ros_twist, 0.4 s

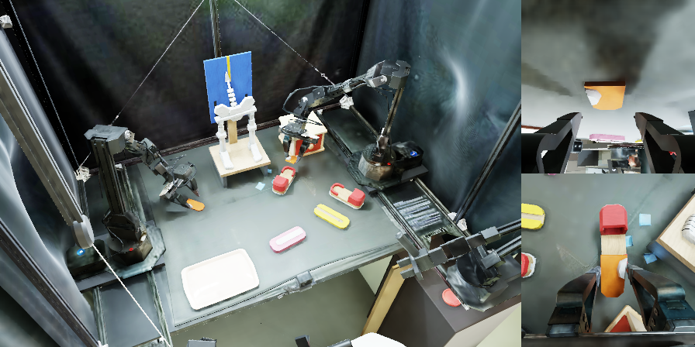R 124 -168 93, -37 43 -83, 76 65 0, 35. L 124 228 28, -51 -47 -72, 68 -74 0, 54. Camera -826 349 1153, 63 -26 -73, -38 -92 0

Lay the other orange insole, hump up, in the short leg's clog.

right_twist: {linear: {x: -0.021, y: 0.031, z: -0.005}, angular: {x: 0.13, y: 0.10, z: 0.06}}
right_gripper: {position: 0.022}
left_twist: {linear: {x: -0.001, y: 0.000, z: -0.001}, angular: {x: 0.01, y: 0.01, z: 0.01}}
left_gripper: {position: 0.054}
